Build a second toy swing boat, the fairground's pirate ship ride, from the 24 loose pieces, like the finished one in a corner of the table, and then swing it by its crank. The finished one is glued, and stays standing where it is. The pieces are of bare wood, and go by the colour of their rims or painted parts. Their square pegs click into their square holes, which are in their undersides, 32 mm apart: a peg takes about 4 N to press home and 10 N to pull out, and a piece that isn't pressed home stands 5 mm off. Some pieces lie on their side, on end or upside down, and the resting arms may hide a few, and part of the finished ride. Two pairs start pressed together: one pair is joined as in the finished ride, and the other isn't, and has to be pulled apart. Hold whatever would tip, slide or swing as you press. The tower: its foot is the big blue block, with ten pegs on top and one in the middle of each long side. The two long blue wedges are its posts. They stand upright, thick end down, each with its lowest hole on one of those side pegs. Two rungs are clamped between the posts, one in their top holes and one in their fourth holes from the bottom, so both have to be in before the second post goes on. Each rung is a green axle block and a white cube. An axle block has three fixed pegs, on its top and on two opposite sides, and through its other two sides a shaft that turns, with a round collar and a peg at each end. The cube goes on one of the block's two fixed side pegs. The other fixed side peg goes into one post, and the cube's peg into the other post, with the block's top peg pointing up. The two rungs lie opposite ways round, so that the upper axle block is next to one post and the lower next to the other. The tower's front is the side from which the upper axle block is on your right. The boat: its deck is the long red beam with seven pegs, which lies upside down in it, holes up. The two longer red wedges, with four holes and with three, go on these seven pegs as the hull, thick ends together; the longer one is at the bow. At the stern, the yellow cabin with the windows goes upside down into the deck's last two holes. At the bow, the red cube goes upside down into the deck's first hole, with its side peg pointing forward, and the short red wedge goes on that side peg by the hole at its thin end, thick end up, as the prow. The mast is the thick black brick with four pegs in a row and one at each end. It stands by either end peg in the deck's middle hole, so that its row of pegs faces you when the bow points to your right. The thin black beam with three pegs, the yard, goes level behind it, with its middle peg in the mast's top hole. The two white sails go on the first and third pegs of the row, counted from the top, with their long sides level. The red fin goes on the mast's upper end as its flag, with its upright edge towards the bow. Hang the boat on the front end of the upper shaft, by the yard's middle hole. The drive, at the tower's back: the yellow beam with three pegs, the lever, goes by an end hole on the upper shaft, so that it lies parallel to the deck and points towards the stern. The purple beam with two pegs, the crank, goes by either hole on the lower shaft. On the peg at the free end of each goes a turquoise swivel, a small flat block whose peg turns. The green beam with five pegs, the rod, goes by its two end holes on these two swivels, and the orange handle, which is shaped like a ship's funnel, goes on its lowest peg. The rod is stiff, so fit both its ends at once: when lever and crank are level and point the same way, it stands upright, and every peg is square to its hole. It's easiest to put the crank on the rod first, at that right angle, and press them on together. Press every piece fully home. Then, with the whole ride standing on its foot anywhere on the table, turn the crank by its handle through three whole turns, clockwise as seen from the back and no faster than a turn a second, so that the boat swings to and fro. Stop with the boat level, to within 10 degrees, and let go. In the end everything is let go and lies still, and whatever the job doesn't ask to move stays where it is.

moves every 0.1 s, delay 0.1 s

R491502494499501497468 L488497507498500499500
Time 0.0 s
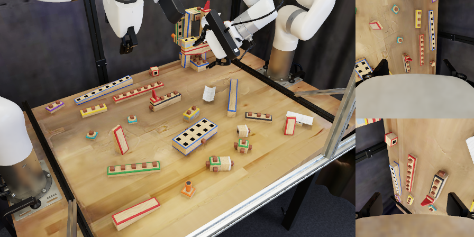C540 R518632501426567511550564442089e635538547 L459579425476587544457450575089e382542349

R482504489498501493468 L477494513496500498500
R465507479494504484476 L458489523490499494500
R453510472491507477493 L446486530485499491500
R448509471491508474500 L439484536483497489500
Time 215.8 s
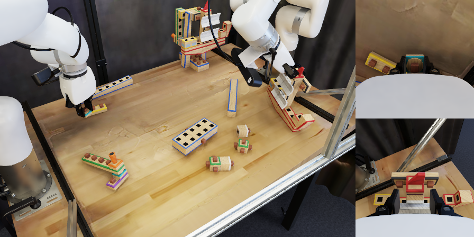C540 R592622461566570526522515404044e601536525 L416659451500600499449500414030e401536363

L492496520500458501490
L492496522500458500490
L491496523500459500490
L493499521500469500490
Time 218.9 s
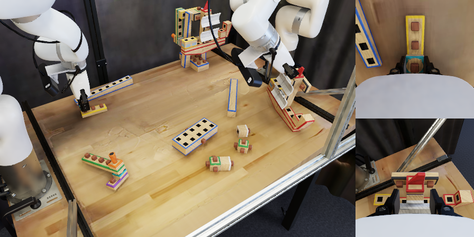C540 R592622461566570526522515404044e601536525 L410665466500600499547500412030e401534385

L500498499
hold
L500500500
L500501500
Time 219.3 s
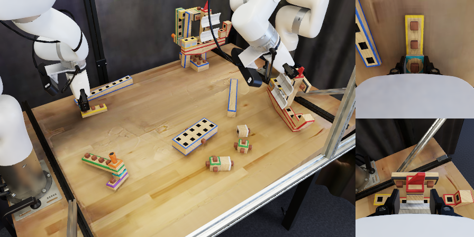C540 R592622461566570526522515404044e601536525 L410665466500600499547500412030e401534385

L500502500
L499503499
L499502499
hold
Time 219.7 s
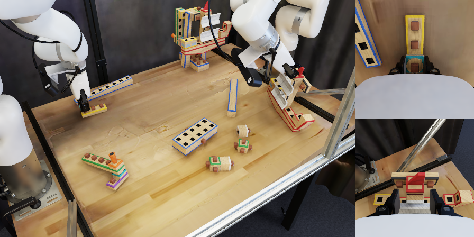C540 R592622461566570526522515404044e601536525 L410665466500600500547500412030e401534385

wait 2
L500502499
L500504499
L500505499
L500504499
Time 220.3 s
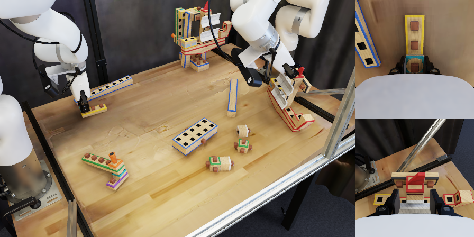C540 R592622461566570526522515404044e601536525 L410666466500600500547500412030e400534386

L500504499
L500504499
L500504498
L500503497
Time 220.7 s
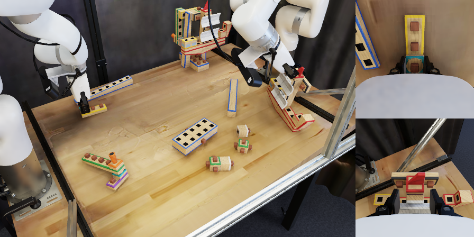C540 R592622461566570526522515404044e601536525 L410668466500600500547500412030e399534387

L500502498
L500500500
hold
hold
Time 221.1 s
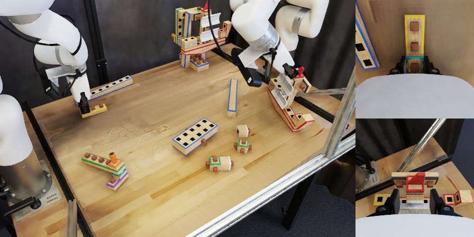C540 R592622461566570526522515404044e600536525 L410668466500600500547500412030e399534388

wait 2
R492505497494494498500 L500500500500500500519
R485510493488489496500 L500500500500500500519
R477516490481482493500 L500500500500500500517
R473519488474475490500 L500500500500500500506
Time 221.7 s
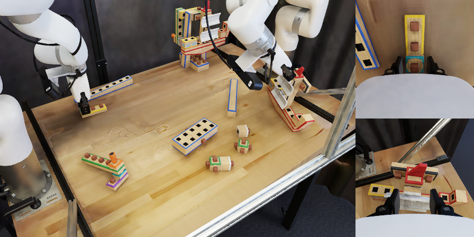C540 R588625459566571525536500407044e598537523 L410668466500600500547500412046e399534387

R473520488472473489500 L500492500
R474519488471473490500 L500483500
R476517488470473490500 L500467503
R478516489470472491500 L500455503
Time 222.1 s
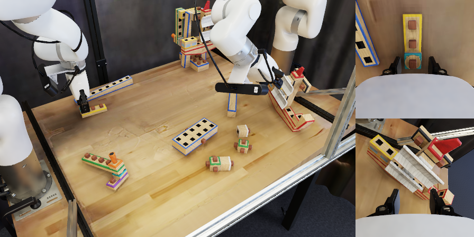C540 R577633455567571522566456439044e589541516 L410663464500600498547498412049e402534383

R479516489470472491500 L499459505
R480515489470472491500 L499469505
R479515489470473492500 L500484503
R480514489470472492500 L500494503
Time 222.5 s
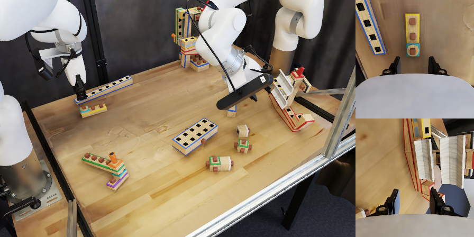C540 R569639451568571519573432491044e582544513 L410651465500600498547499412049e407536371

R481514489470472492500
R481515487470472493500
R480515487470472493500
R480515487469472493500
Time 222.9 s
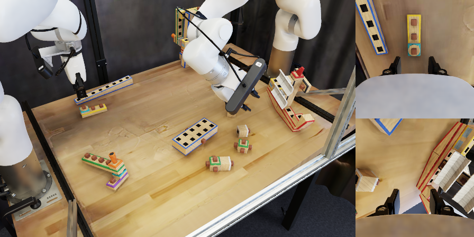C540 R560645446569571515551438559044e572551511 L410649465500600499547500412049e407536370

R478516487469472493500
R477516486469472494500
R477516485471475495500
R476516485473477495500
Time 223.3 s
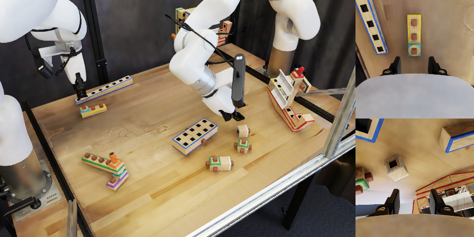C540 R551652441569571512511473595044e563560509 L410649465500600499547500412049e407536370

R482517488480482496500
R489518490486488497500
R504518495493494499500
R514518500
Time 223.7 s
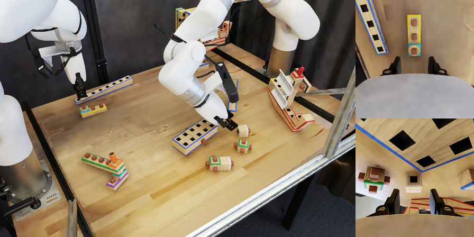C540 R545658438570571510487498599044e556568508 L410649465500600499547500412049e407536370

R513510503
R506503502
hold
hold
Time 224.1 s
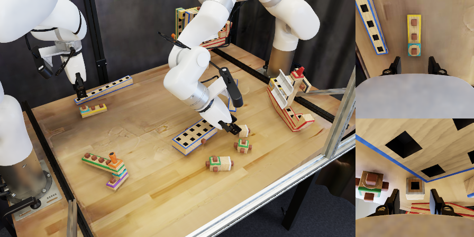C540 R548663437570571510486500599044e557568508 L410649465500600499547500412049e407536370

hold
R506505501
R512511502
R515513504
R514512504
R510508503
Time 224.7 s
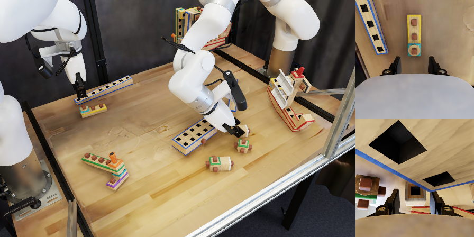C540 R552667438570571510487500599044e557567508 L410649465500600499547500412049e407536370

R508506502
R504503501500500499460
R502501501500500499460
R500500500500500500466
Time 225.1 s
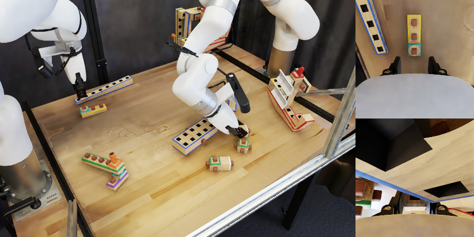C540 R555669439570571510487500599032e557567509 L410649465500600499547500412049e407536370

R500500500500500500470
R500500500500500500470
R500500500500500500470
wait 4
R500489500 L490492493
R499478500 L481485486
R488474506501501503490 L465474477
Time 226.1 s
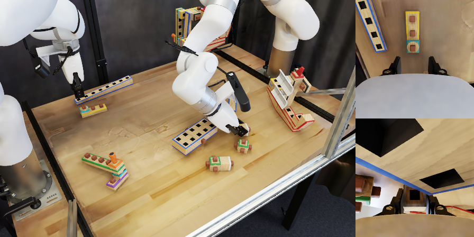C540 R555666439571570510487499599031e558566509 L408647463500600499546499411049e409538366

R477475512503502505490 L454467469
R459480524507504509490 L449463468502498500500
R445485533509505512490 L449463467502498499500
R439487537511506515490 L460470474502498499500
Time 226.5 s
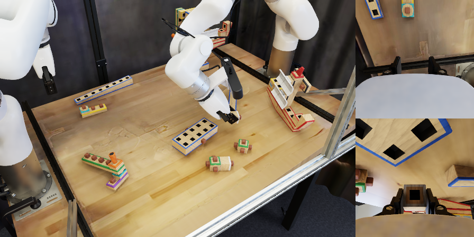C540 R546658444566574513489493599031e559562512 L392636452499600499545499411049e414544351

R439487536513507517490 L472478483502498500500
R440487535513508519490 L486489492
R440487536513509521490 L496496499
R441486537513510523490
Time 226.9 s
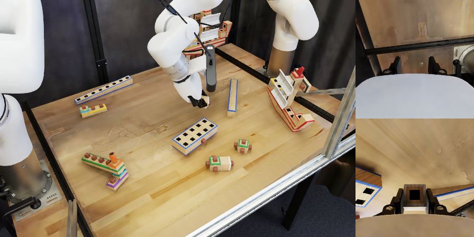C540 R518653463545586524506470595031e561559514 L380626444500600500546500411049e418550344

R441486536513510524490
R441487537513511524490
R441488536512511525490
R440492534510511526490
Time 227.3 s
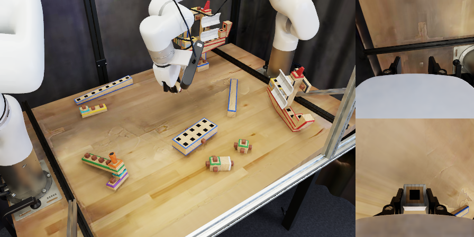C540 R493648478517591537533459585031e562557515 L380626444500600500546500411049e418550344

R439495531509510526490
R438501529509510524490
R437505525508510524490
R435508522506508523490
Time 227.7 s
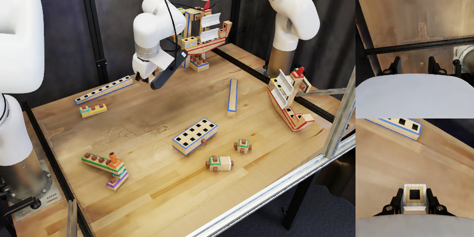C540 R470646490492588547558465574031e561559514 L380626444500600500546500411049e418550344

R435509521505507522490
R434509522504507520490
R434509521503506518490
R443510517502504514490
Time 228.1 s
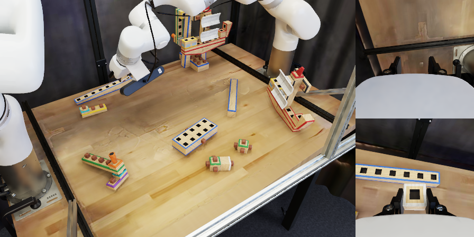C540 R443650498470577556574482565031e553571510 L380626444500600500546500411049e418550344

R453512515501503511490
R474517508500502506490
R492521503
R500513499
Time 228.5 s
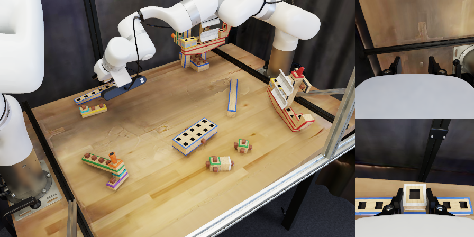C540 R424655505462571559579492560031e545590509 L380626444500600500546500411049e418550344

R501504500
hold
hold
hold
